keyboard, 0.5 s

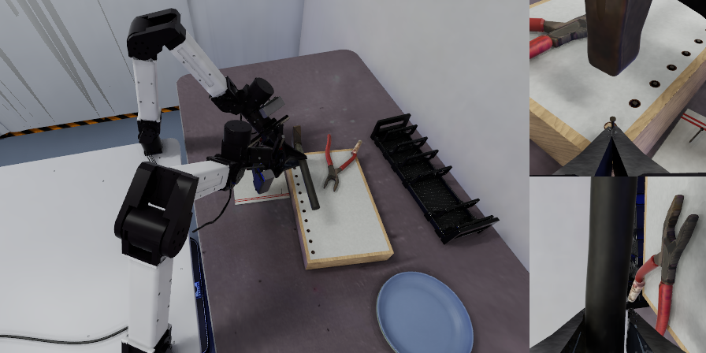R 95 582 457, 97 20 13, -21 98 4, 21. L 61 648 540, 65 40 -65, -70 -3 -72, 0. Camera 719, 0 82 57, 100 0 0

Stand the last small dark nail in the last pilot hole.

R> x21 L> d7 f3 s7 e1 x1
